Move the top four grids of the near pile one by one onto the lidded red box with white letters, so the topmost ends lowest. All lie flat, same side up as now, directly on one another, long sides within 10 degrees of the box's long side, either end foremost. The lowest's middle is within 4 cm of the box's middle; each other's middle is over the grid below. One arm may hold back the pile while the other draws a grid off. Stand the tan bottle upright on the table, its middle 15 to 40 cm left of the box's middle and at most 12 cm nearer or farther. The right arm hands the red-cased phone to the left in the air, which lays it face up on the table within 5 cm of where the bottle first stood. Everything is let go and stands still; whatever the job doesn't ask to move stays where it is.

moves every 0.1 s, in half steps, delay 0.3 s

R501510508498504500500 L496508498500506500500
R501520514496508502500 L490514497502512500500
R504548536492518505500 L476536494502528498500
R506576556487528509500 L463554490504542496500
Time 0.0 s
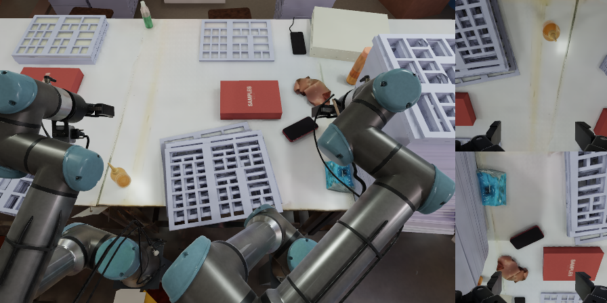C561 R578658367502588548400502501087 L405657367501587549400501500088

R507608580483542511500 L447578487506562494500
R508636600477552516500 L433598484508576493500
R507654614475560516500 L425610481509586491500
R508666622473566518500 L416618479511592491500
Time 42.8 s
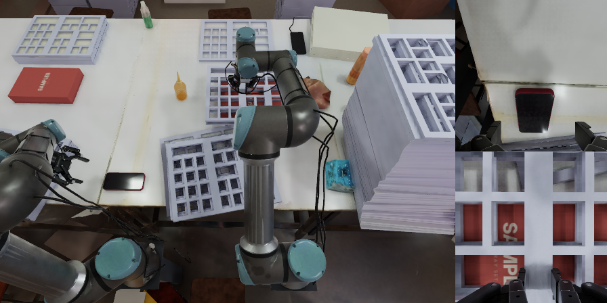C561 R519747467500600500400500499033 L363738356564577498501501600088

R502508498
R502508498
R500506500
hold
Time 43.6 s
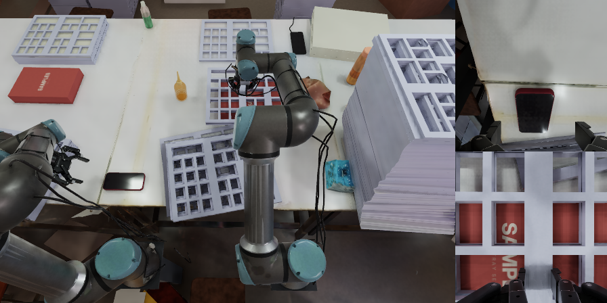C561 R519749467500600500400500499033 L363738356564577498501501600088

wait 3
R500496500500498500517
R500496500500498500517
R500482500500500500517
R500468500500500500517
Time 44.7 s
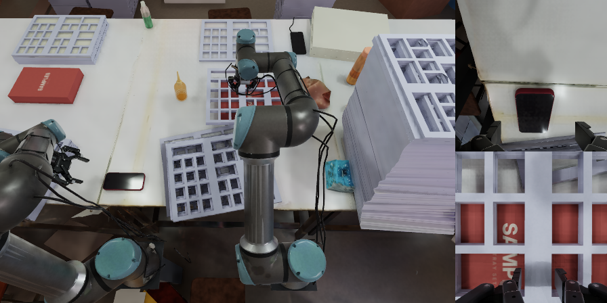C561 R519747467500600499400500498047 L363738356564577498501501600088

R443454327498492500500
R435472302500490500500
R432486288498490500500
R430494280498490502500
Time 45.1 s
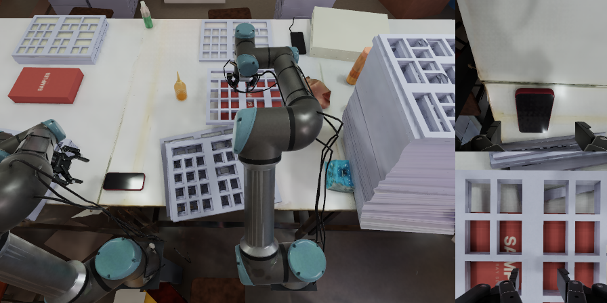C561 R516737459500600499400500497049 L363738356564577498501501600088

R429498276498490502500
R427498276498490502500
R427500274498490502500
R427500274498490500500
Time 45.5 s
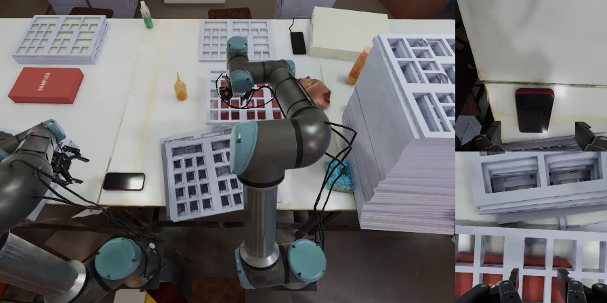C561 R509734435500600499400500493049 L363738356564577498501501600088

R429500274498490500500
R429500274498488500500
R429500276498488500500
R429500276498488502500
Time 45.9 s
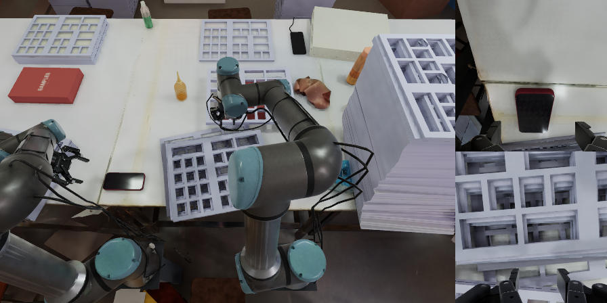C561 R500734408499600498401499489049 L363738356564577498501501600088

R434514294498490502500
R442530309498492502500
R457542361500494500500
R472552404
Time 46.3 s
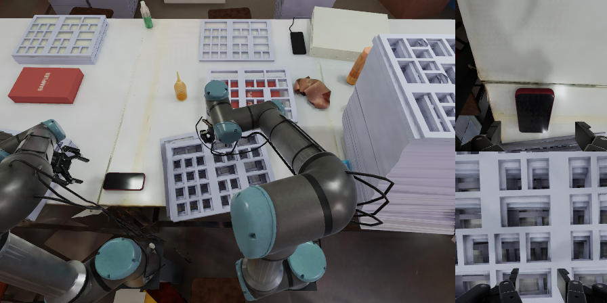C561 R491733381499600497401499484049 L363738356564577498501501600088

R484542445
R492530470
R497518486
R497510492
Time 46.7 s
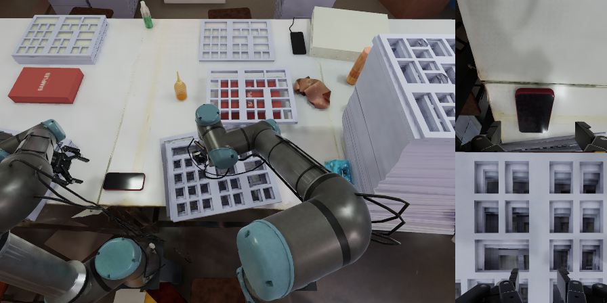C561 R485737363499600497402498481049 L363738356564577498501501600088

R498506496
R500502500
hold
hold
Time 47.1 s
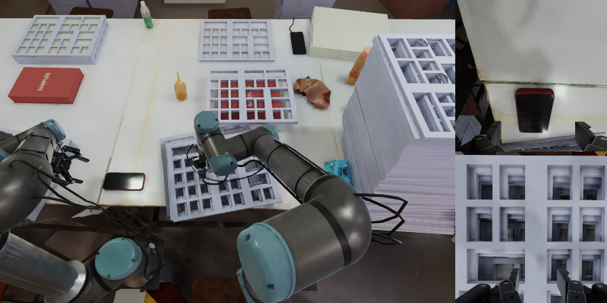C561 R485740360499600497402498481049 L363738356564577498501501600088

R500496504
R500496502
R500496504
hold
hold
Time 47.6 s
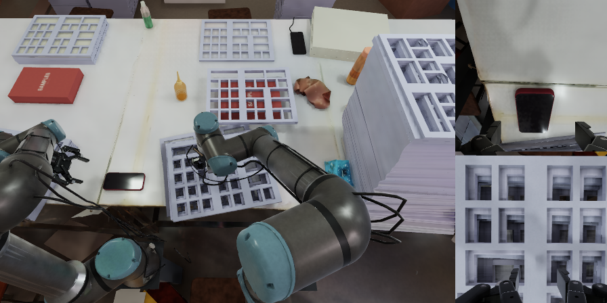C561 R485741360499600497402498481049 L363738356564577498501501600088

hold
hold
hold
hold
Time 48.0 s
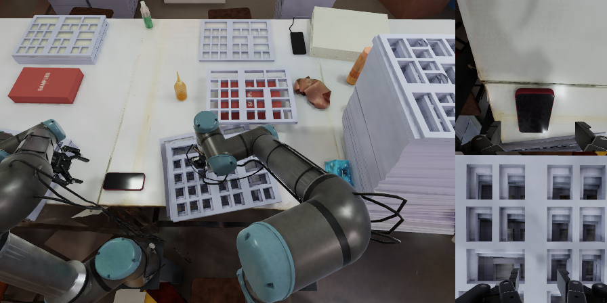C561 R485740360499600497402498481049 L363738356564577498501501600088

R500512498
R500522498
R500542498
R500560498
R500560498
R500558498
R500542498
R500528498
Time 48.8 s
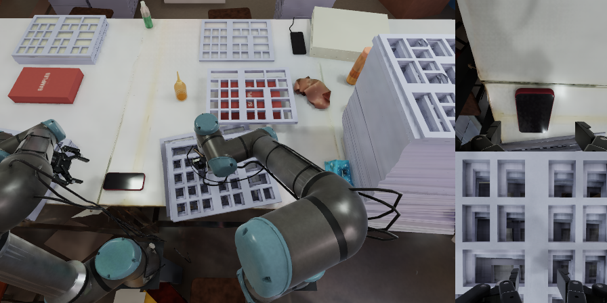C561 R485744360499600497402498481049 L363738356564577498501501600088

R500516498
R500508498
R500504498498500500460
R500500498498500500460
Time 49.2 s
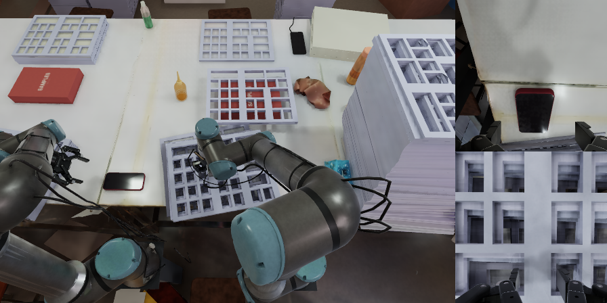C561 R485749360499600497402498481049 L363738356564577498501501600088

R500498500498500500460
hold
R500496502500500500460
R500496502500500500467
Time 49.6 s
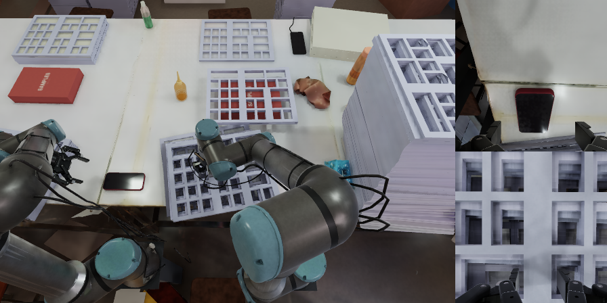C561 R485750360499600497402498481046 L363738356564577498501501600088

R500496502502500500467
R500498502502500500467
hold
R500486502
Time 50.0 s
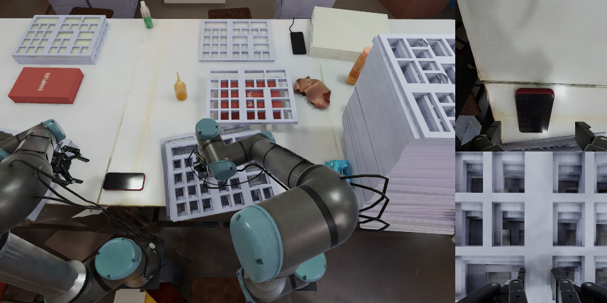C561 R485750360499600496402498481033 L363738356564577498501501600088

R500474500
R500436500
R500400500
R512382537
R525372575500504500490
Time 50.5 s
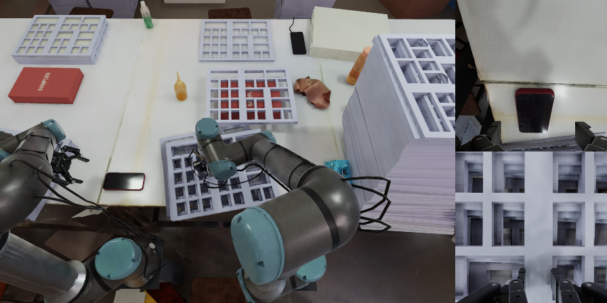C561 R485749360499600497402498481033 L363738356564577498501501600088

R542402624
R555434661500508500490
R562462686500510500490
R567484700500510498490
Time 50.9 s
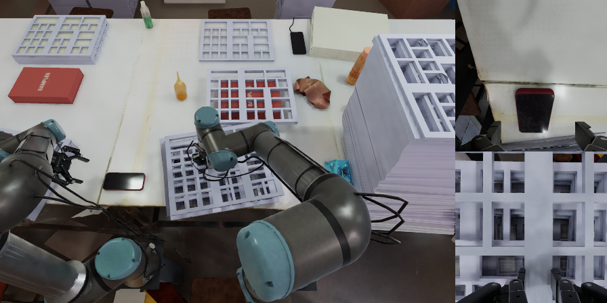C561 R486736364499600497402498481033 L363738356564577498501501600088

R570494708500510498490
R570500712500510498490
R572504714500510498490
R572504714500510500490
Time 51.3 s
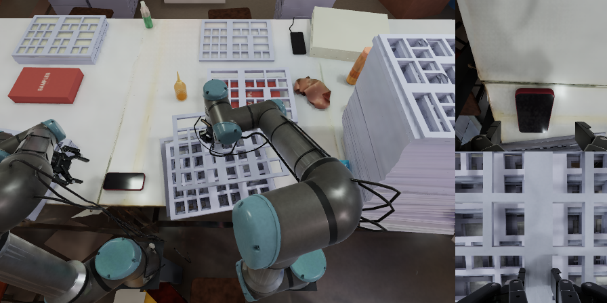C561 R492729385499600498401498485033 L363738356564577498501501600088

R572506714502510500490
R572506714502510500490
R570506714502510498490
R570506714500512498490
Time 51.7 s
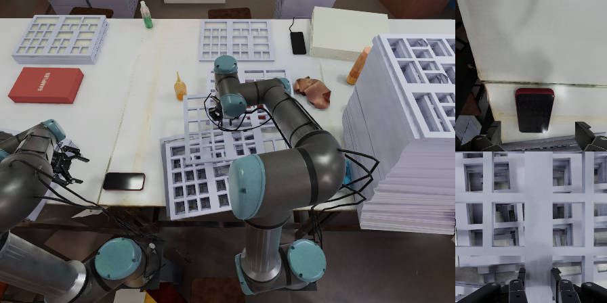C561 R501729411499600498401499489033 L363738356564577498501501600088

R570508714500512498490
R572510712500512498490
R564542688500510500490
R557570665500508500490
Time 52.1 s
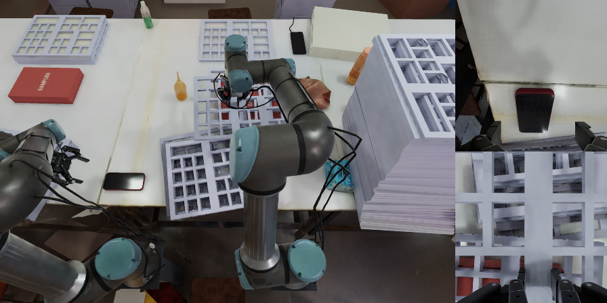C561 R509729437500600499400500493033 L363738356564577498501501600088

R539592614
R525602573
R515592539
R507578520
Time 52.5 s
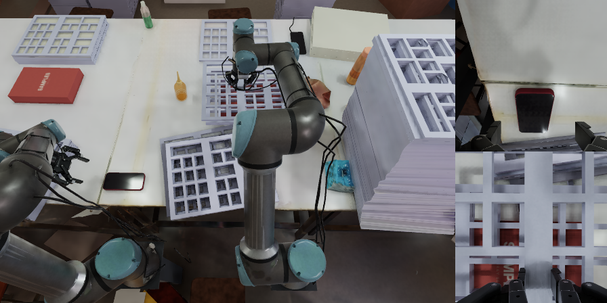C561 R516732460500600500400500497033 L363738356564577498501501600088

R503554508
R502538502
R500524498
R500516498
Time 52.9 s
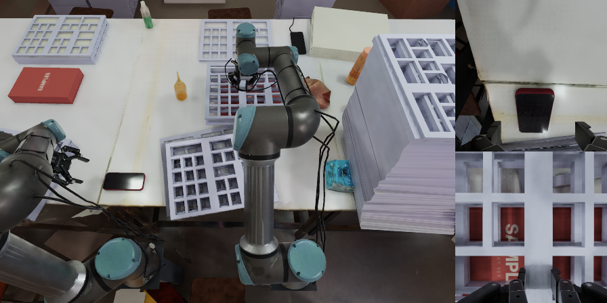C561 R519743467500600500400500499033 L363738356564577498501501600088

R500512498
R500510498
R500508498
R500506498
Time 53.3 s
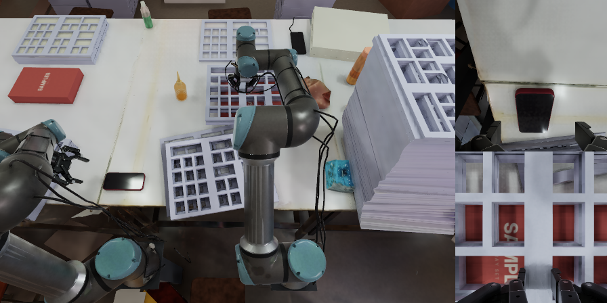C561 R519745467500600500400500499033 L363738356564577498501501600088

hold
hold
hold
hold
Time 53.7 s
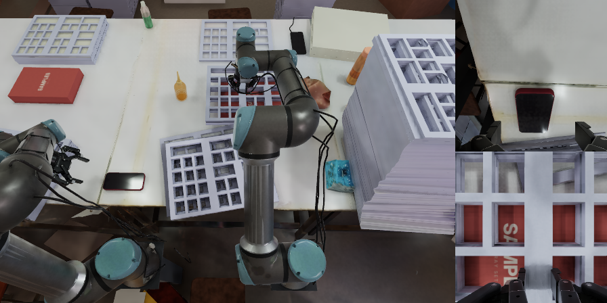C561 R519746467500600499400500499033 L363738356564577498501501600088

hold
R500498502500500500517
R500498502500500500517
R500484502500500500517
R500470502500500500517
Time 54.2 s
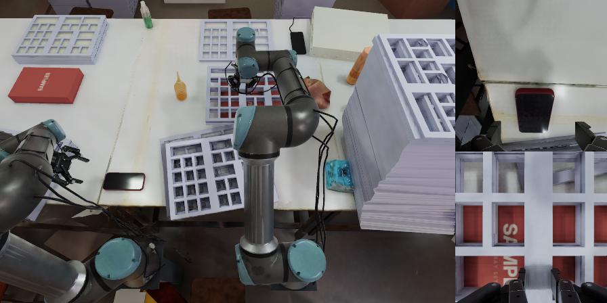C561 R519746467500600499400500499033 L363738356564577498501501600088

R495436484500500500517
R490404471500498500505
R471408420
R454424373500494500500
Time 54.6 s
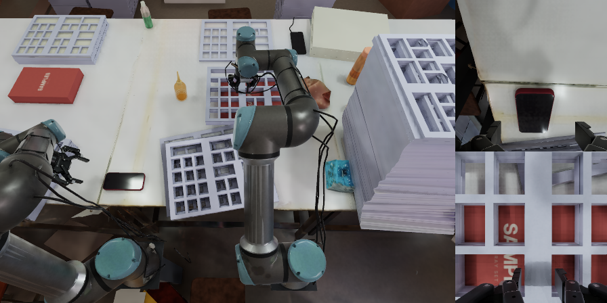C561 R519745467500600499400500499047 L363738356564577498501501600088

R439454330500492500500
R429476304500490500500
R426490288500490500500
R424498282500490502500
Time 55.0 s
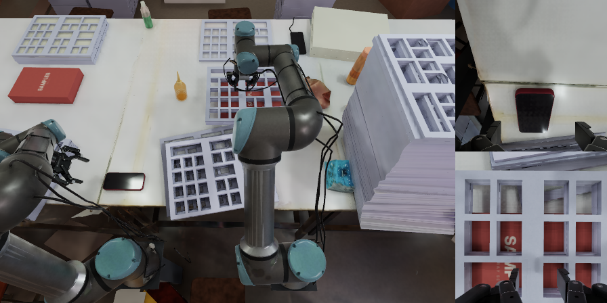C561 R516735459500600499400500498049 L363738356564577498501501600088

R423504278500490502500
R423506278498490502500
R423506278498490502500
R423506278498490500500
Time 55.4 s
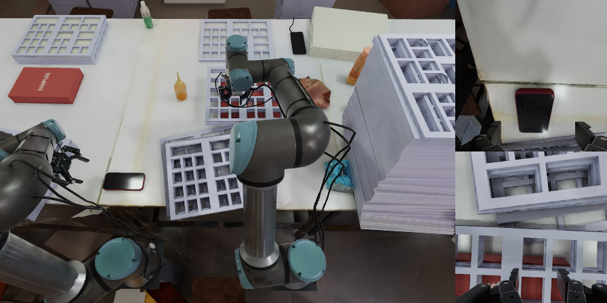C561 R508733435500600498400500494049 L363738356564577498501501600088

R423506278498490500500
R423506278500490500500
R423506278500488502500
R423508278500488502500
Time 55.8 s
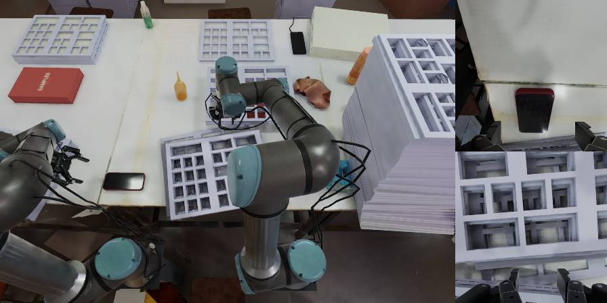C561 R499734409499600497401499489049 L363738356564577498501501600088

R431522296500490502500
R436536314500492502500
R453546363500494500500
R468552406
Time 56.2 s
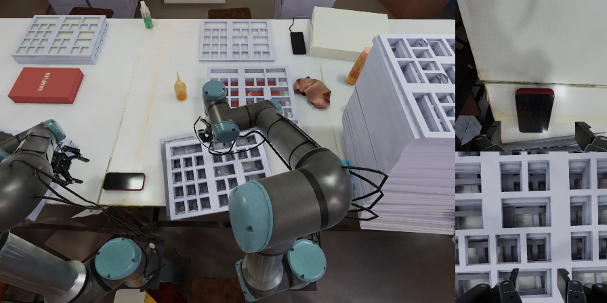C561 R489735383499600497401499485049 L363738356564577498501501600088

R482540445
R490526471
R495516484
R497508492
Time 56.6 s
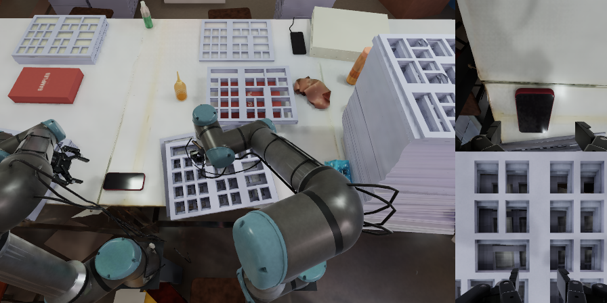C561 R483740365499600497402498482049 L363738356564577498501501600088

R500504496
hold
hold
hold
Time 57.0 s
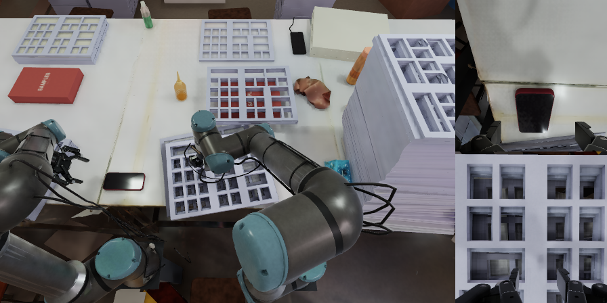C561 R482742362499600497402498482049 L363738356564577498501501600088

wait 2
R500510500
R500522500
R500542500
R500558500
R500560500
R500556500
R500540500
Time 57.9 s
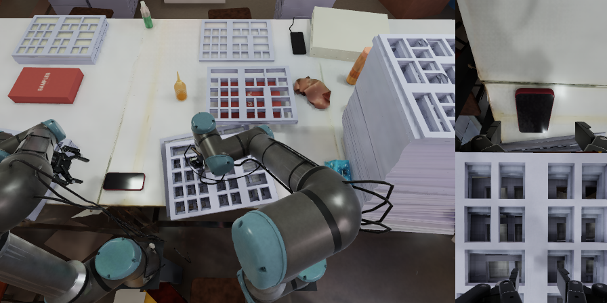C561 R482745362499600497402498482049 L363738356564577498501501600088

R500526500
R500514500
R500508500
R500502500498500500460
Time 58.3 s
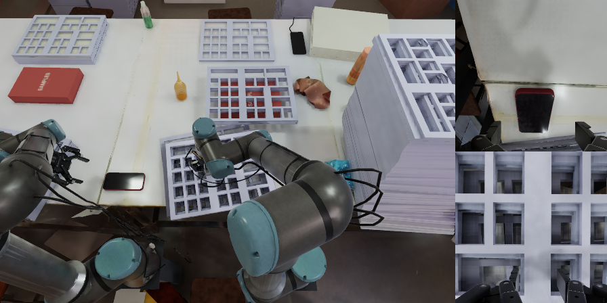C561 R482752362499600497402498482049 L363738356564577498501501600088

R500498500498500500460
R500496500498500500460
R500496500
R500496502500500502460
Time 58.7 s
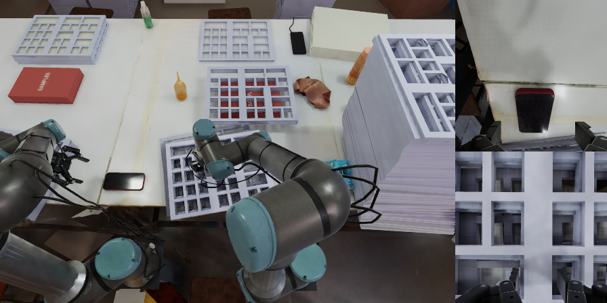C561 R482753362499600497402499482049 L363738356564577498501501600088

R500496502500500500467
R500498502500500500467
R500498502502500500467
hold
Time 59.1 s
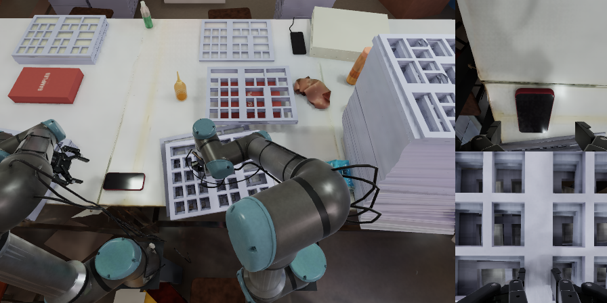C561 R482753362499600496402498482033 L363738356564577498501501600088

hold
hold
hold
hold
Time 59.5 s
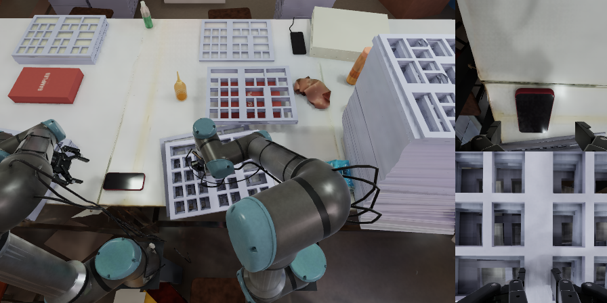C561 R482753362499600496402498482033 L363738356564577498501501600088

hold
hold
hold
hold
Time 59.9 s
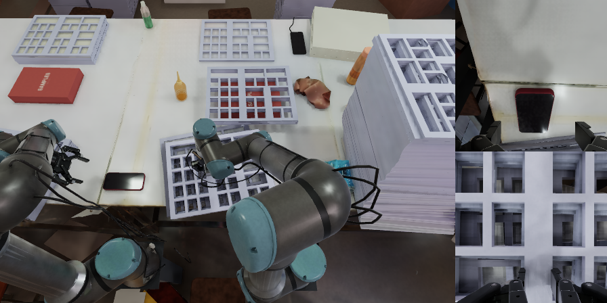C561 R482753362499600497402498482033 L363738356564577498501501600088

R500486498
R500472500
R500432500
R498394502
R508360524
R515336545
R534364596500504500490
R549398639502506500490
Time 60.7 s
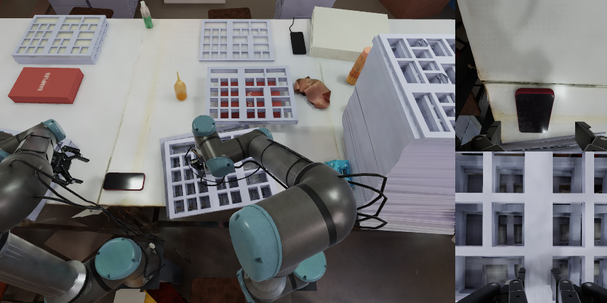C561 R482746362499600497402499482033 L363738356564577498501501600088

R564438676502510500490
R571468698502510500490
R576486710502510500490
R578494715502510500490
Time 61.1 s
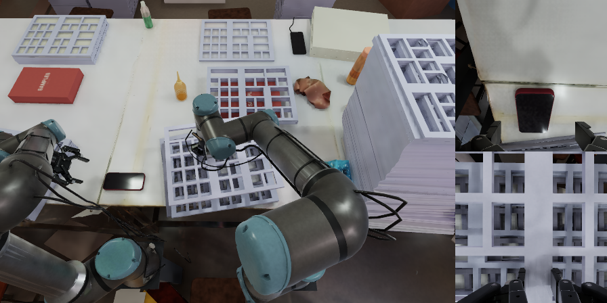C561 R485730371499600497402498483033 L363738356564577498501501600088

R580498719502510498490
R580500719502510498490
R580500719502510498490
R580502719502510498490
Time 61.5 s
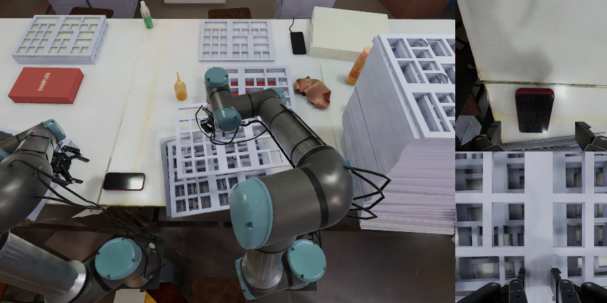C561 R493727396499600498401499487033 L363738356564577498501501600088

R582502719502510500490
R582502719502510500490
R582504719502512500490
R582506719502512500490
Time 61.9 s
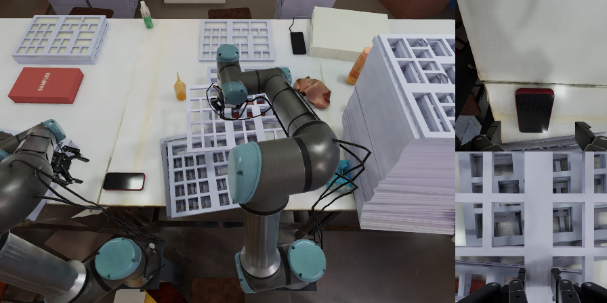C561 R502727422500600499400500491033 L363738356564577498501501600088

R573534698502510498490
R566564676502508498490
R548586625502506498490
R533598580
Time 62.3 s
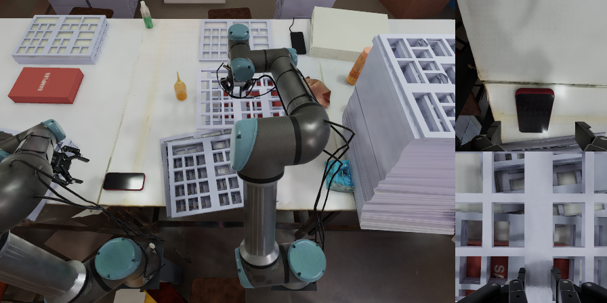C561 R512727448500600500400500495033 L363738356564577498501501600088

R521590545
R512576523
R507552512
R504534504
